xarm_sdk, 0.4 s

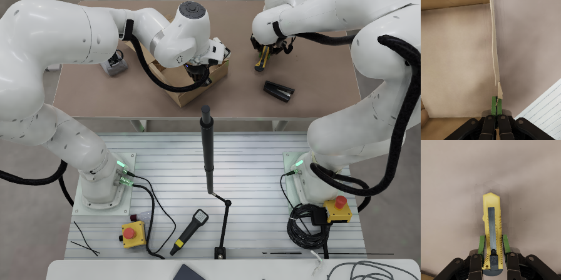R 431 -222 38, 0 0 -100, -31 -95 0, 24. L 267 43 75, 0 1 -100, -75 -66 0, 3. Camera -297 -8 945, 37 1 -93, 0 -100 -1
right.set_servo_cartesian([430.9, -222.4, 37.5, 179.8, -0.2, -18.3])
right.set_gripper_position(252)
left.set_servo_cartesian([266.8, 42.9, 75.2, -179.9, 0.3, -48.9])
left.set_gripper_position(33)

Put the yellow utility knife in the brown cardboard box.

right.set_servo_cartesian([430.0, -221.5, 53.5, 179.9, 0.1, -18.3])
right.set_gripper_position(1)
left.set_servo_cartesian([266.9, 43.7, 82.5, -180.0, 0.3, -48.8])
left.set_gripper_position(3)
